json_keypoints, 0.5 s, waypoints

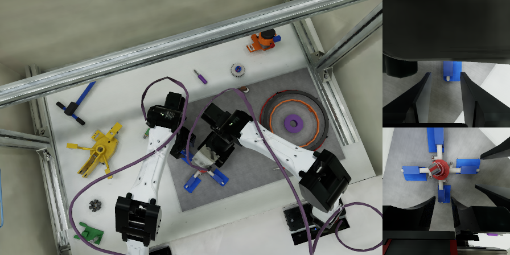R 301 -36 42, -27 42 -86, 84 55 1, 43. L 330 61 71, -14 -7 -99, -55 84 2, 43. Camera 233 70 956, 18 -5 -98, -28 -96 0
{"right": {"points": [333.4, -86.8, 145.8, 274.7, -53.1, 41.9, 327.2, -18.6, 42.4]}, "left": {"points": [346.9, 69.9, 189.5, 312.7, 87.5, 71.6, 347.3, 34.9, 70.5]}}

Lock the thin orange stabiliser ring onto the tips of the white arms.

{"right": {"points": [339.5, -129.8, 176.9, 293.3, -88.2, 72.5, 326.9, -70.2, 71.7]}, "left": {"points": [347.0, 70.0, 189.5, 312.9, 87.5, 71.6, 347.3, 35.2, 70.5]}}
